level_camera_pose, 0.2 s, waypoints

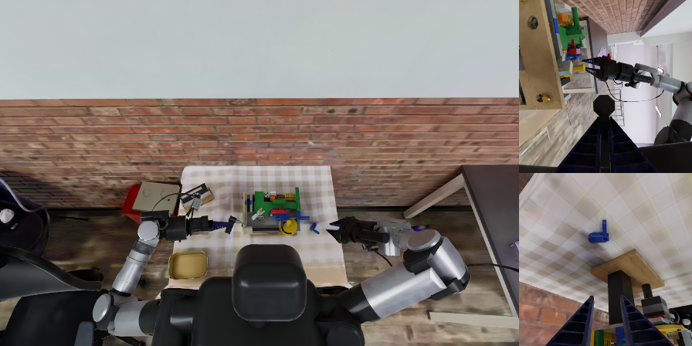R 308 1132 299, -41 86 29, -58 0 -82, 30. L -110 975 273, 97 15 18, 17 -98 -8, 10. Camera 1296, 0 89 45, 100 0 0
R577783325459586529442500418030 L472744318597515518517402492010

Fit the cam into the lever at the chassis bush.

R577787325459586530442500419031 L472744318597515518517402492000
